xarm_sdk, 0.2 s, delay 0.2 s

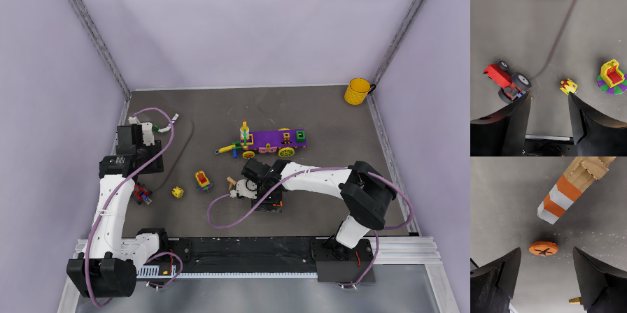R 168 -87 34, 5 11 -99, 100 -5 5, 66. L 247 317 183, 60 4 -80, 5 -100 -1, 46. Camera -162 12 954, 49 4 -87, 0 -100 -4
right.set_servo_cartesian([168.2, -87.0, 33.5, 177.2, -6.3, 87.5])
right.set_gripper_position(631)
left.set_servo_cartesian([246.8, 317.5, 182.7, -179.2, -36.8, 2.7])
left.set_gripper_position(439)

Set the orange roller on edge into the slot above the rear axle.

right.set_servo_cartesian([164.9, -91.6, 20.8, 177.4, -4.5, 87.0])
right.set_gripper_position(634)
left.set_servo_cartesian([246.9, 317.5, 182.7, -179.2, -36.8, 2.7])
left.set_gripper_position(443)
